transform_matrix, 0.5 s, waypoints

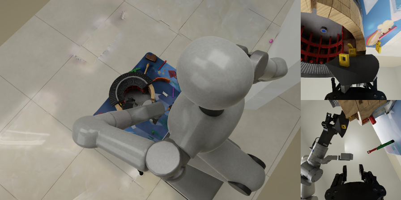R 145 -62 158, 44 90 1, -37 20 -91, 30. L 357 88 165, 63 14 -76, -23 97 -1, 7. Camera 14 285 1431, 19 -23 -95, -78 -63 0
right matrix: 0.814 -0.375 0.444 0.145 -0.399 0.195 0.896 -0.062 -0.423 -0.906 0.010 0.158; gripper: 0.030
left matrix: -0.739 -0.227 0.634 0.357 -0.177 0.974 0.143 0.088 -0.650 -0.007 -0.760 0.165; gripper: 0.007

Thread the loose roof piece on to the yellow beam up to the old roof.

right matrix: 0.814 -0.376 0.444 0.145 -0.399 0.195 0.896 -0.062 -0.423 -0.906 0.009 0.158
left matrix: -0.706 -0.142 0.694 0.360 -0.104 0.990 0.097 0.089 -0.701 -0.004 -0.713 0.162; gripper: 0.002
